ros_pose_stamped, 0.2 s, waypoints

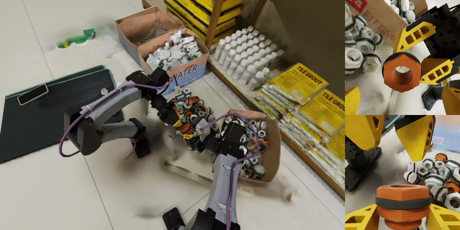R 210 90 179, -31 83 -46, 94 35 -1, 42. L 188 150 205, 43 -76 -49, -32 -63 71, 75. Camera 33 -87 784, 22 41 -89, 89 -46 1
right_pose: {position: {x: 0.2105, y: 0.0902, z: 0.1786}, orientation: {x: -0.491, y: -0.698, z: -0.294, w: 0.430}}
right_gripper: {position: 0.0419}
left_pose: {position: {x: 0.1883, y: 0.1502, z: 0.2051}, orientation: {x: 0.862, y: -0.049, z: 0.271, w: 0.426}}
left_gripper: {position: 0.0749}

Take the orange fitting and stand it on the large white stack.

right_pose: {position: {x: 0.2110, y: 0.0904, z: 0.1786}, orientation: {x: -0.490, y: -0.697, z: -0.294, w: 0.433}}
right_gripper: {position: 0.0372}
left_pose: {position: {x: 0.1900, y: 0.1480, z: 0.2059}, orientation: {x: 0.851, y: -0.055, z: 0.279, w: 0.442}}
left_gripper: {position: 0.0757}
